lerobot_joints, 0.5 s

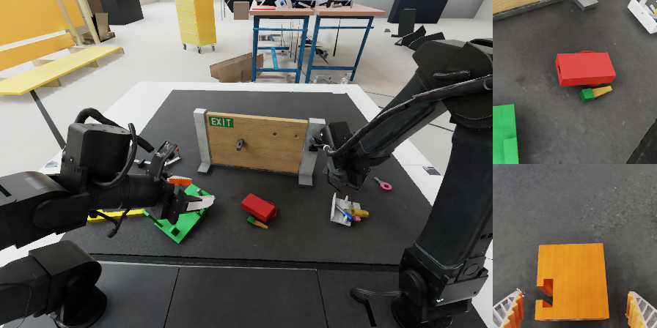R joints 16 106 41 7 36 42, 374 -304 29, 54 -48 -69, -66 -75 1, 57. L joints -29 33 15 -14 21 -2, 184 107 155, 49 -71 -50, -72 -65 22, 90. Camera -123 -2 487, 76 2 -65, 2 -100 0
{"right_j1.pos": 16.5, "right_j2.pos": 105.8, "right_j3.pos": 40.6, "right_j4.pos": 6.7, "right_j5.pos": 35.7, "right_j6.pos": 41.8, "right_grip.pos": 63, "left_j1.pos": -28.8, "left_j2.pos": 33.4, "left_j3.pos": 15.5, "left_j4.pos": -14.1, "left_j5.pos": 21.2, "left_j6.pos": -1.5, "left_grip.pos": 100}

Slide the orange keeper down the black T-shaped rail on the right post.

{"right_j1.pos": 15.9, "right_j2.pos": 106.4, "right_j3.pos": 40.5, "right_j4.pos": 7.6, "right_j5.pos": 34.5, "right_j6.pos": 40.3, "right_grip.pos": 63, "left_j1.pos": -28.8, "left_j2.pos": 33.4, "left_j3.pos": 15.5, "left_j4.pos": -14.1, "left_j5.pos": 21.2, "left_j6.pos": -1.5, "left_grip.pos": 100}
